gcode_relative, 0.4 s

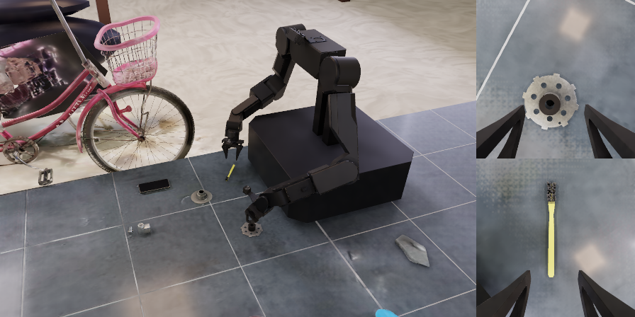R 282 -232 67, 18 25 -95, 82 -57 1, 50. L 346 223 72, 22 -41 -89, -88 -47 0, 66. Camera 881 1477 1299, -29 -77 -56, -94 35 0

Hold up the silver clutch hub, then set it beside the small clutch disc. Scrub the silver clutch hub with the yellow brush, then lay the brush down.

T1 G91 G1 X-0.2 Y-0.3 Z-0.4 A0.0 B0.0 C0.0 S50.8
T2 G91 G1 X-0.1 Y0.1 Z0.5 A0.0 B0.0 C0.0 S67.3
